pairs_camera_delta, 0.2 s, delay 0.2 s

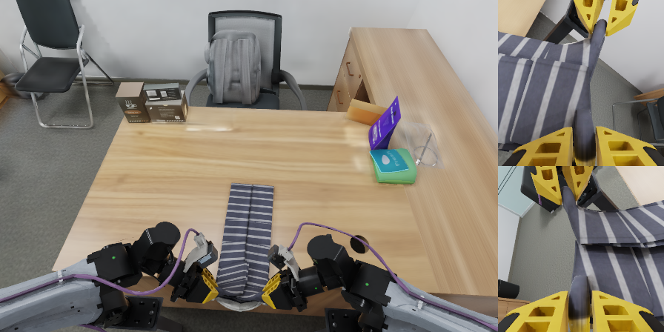R 43 300 615, -89 39 25, 18 -21 96, 11. L -85 293 620, 83 51 22, 12 22 -97, 12. Camera 818, 0 -58 -81

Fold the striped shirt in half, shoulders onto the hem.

R: position x=+1 y=+0 z=+7 rotation rx=-3.0 ry=+4.7 rz=+1.8 grip=-11 | L: position x=-1 y=-1 z=+2 rotation rx=-1.4 ry=-2.9 rz=-1.1 grip=-12
